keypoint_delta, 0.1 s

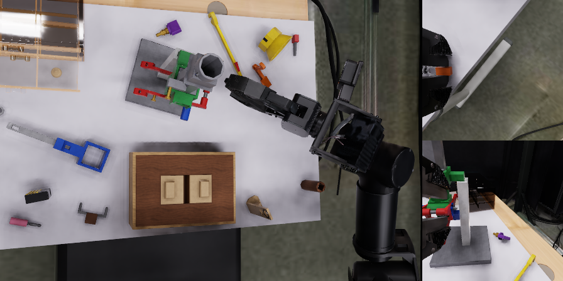R 259 680 130, -77 46 44, 46 88 -12, 26. L -228 840 31, 0 100 0, -66 0 75, 13. Camera 876, 30 95 4, 95 -30 0

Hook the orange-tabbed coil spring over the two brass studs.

R500500500502504499498496500 L501500500507500490490500509
